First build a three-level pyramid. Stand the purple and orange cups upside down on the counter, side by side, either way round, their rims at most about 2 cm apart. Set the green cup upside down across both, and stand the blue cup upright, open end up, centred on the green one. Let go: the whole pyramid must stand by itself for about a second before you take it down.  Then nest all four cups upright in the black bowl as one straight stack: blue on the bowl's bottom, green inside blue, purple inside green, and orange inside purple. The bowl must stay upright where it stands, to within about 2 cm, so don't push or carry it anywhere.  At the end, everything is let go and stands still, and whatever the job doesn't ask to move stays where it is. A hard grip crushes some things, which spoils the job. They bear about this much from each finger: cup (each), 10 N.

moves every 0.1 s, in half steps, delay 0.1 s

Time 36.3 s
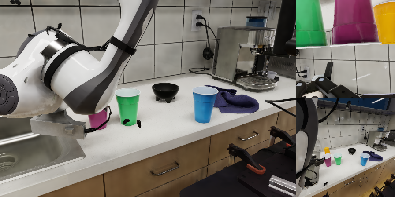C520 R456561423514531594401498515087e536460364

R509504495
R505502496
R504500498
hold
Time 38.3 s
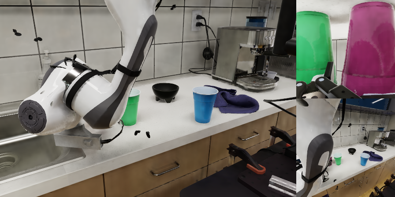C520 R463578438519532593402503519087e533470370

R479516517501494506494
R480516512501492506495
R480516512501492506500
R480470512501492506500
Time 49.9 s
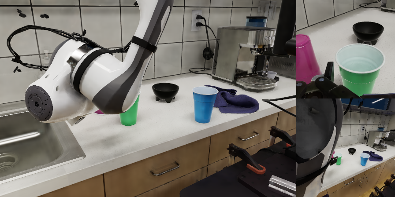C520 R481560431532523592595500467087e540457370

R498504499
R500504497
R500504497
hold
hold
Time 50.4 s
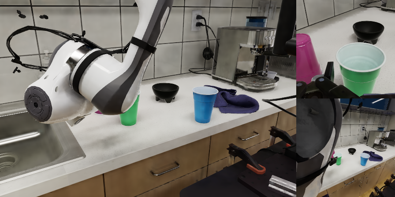C520 R481561431532523592595500467087e540457370

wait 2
R502496501
R504510505
R504522508
R506548515
R507570523
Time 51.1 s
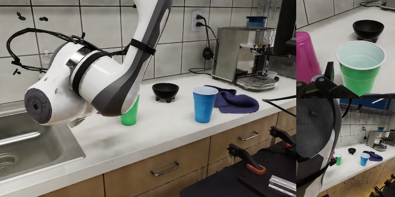C520 R481562431532523592595500467087e539458370

R511586539
R512596550
R514588564
R515578572
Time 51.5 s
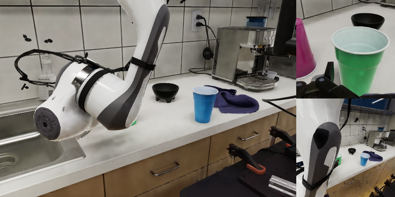C520 R484575436533522592594497467087e536465373

R515558572501500506500
R513544568499500507500
R508528552499498507500
R503518538499498507500
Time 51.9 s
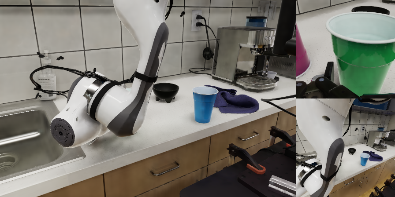C520 R487582445534521592594498466087e534470377

R498510522501498506488
R496506512501498506488
R497506508499496504490
R497506508
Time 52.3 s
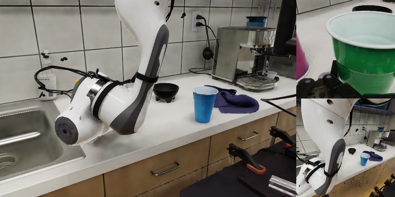C520 R487583448534522592594498466074e534471378

R498462506
R499414507
R498374506511502531500
R499344504521504554500
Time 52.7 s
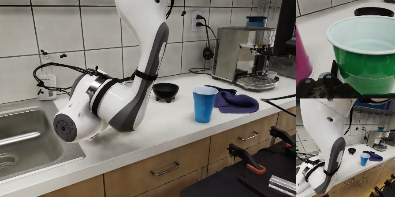C520 R486579449533522592594501466074e535469378

R499342504535506588500
R498352506547504612500
R490370513553502627500
R482384519554498633500
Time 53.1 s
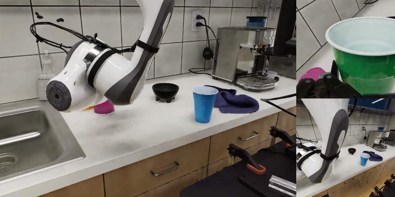C520 R481558451528519594582547467074e541457376

R471398528551496636500
R463406535550492638500
R454418543547488641500
R448428548545486641500
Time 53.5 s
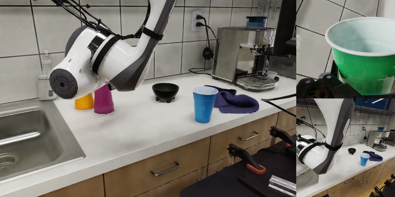C520 R474544456517508598530595487074e544453374

R438444553542482642500
R430456557539478642500
R422482564537476641500
R417504567535472641500
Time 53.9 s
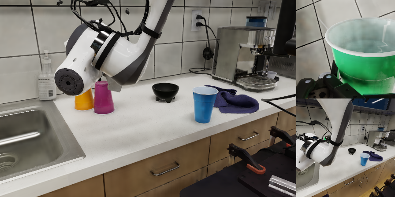C520 R465535464507495600458591507074e543454375

R416532572531470639500
R417552574529468639500
R430570567521474623500
R440580560515478608500
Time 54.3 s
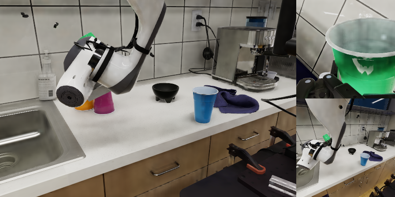C520 R454538474499483599408539505074e537466379

R460566542510486571500
R472548526508492545500
R483524515506498522500
R489506507504500511500
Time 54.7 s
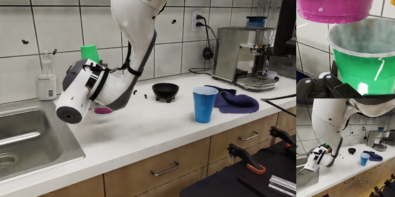C520 R448549480498479598400504499074e532481383

R494496505504500505500
R498492503
R499494502
hold
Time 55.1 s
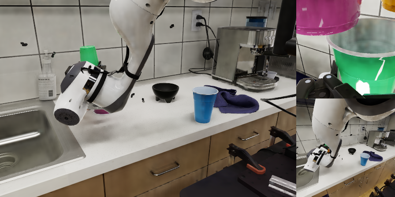C520 R447549481498478598400501498074e532483383

hold
hold
hold
hold
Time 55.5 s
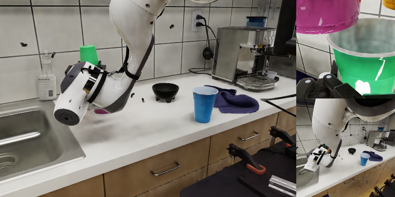C520 R447549481498477597400500498074e532484383

hold
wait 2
R503506500499500504500
R502512497497500508500
R502516497497500508500
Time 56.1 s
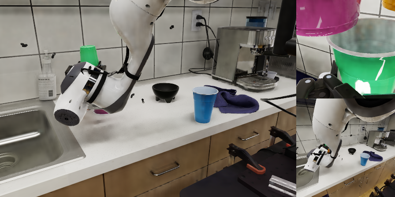C520 R447549481498478597400499498074e532484383

R502520497497502508500
R504518498
R504518498
R504516501
